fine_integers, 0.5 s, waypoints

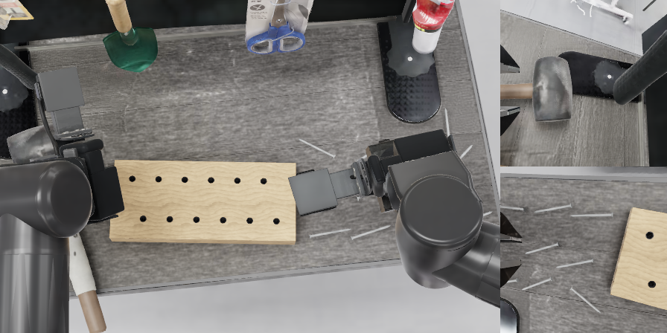R 440 -203 81, 19 -8 -98, 98 12 18, 20. L 504 229 71, 36 37 -86, 22 -93 -31, 35. Camera 162 7 1112, 29 -3 -96, -11 -99 0
43962,-20327,8068,19583,21971,963,1999,50373,22913,7148,-27201,-2167,-5647,3512

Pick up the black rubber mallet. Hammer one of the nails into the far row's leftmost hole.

44657,-19698,5216,15583,22291,-3875,1899,50498,22773,7190,-27191,-2162,-5663,3400
